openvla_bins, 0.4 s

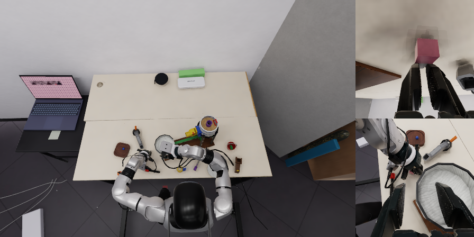R -83 177 954, -76 12 64, 20 -90 40, 43. L -177 214 1120, 18 -4 98, -93 -33 16, 9. Camera 1116, -1 -44 -90

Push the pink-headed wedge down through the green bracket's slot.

160 130 124 162 113 97 140 142 139 103 125 136 105 0
